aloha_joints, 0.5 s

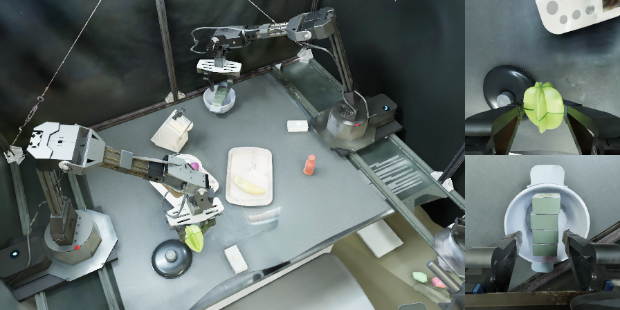R joints -46 25 -7 0 72 84, 327 -143 84, -1 -2 -100, 64 77 -3, 48. L joints -22 11 23 -4 67 -110, -141 178 55, 2 19 -98, -3 -98 -19, 43. Camera -617 302 1005, 55 -29 -78, -46 -89 0
[-0.390, 0.187, 0.394, -0.062, 1.169, -1.922, 0.68, -0.806, 0.433, -0.117, 0.007, 1.262, 1.474, 0.77]

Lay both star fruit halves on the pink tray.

[-0.390, 0.156, 0.364, -0.060, 1.203, -1.930, 0.00, -0.808, 0.405, -0.159, 0.008, 1.307, 1.472, 0.76]
